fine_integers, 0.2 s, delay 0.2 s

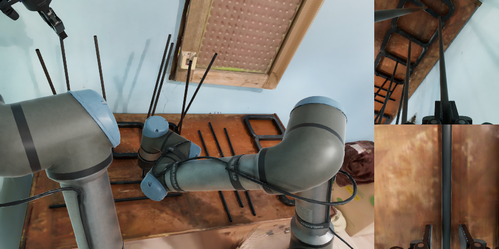R 464 60 17, 1 0 -100, -100 3 -1, 35. L 738 336 452, 23 -37 -90, 84 54 0, 10. Camera -110 198 920, 67 -28 -69, -20 -96 20
46435,5974,1747,-21902,22482,-73,3467,73774,33605,45194,13159,23957,-3020,1049

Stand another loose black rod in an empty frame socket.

46378,5871,1367,-21928,22504,-91,3399,73791,33706,44877,13161,23955,-3012,0
